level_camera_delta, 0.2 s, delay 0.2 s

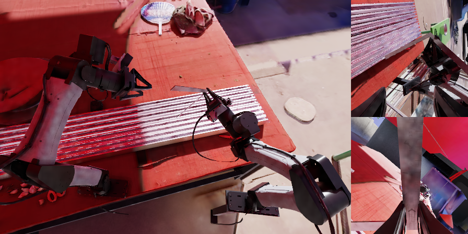R 129 545 423, -58 -22 78, 69 -65 33, 16. L -96 483 384, 79 58 20, 61 -79 -11, 54. Camera 839, 2 87 50, 100 -2 0

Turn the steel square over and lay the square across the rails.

R471473518534467480484 L552480453469518474494
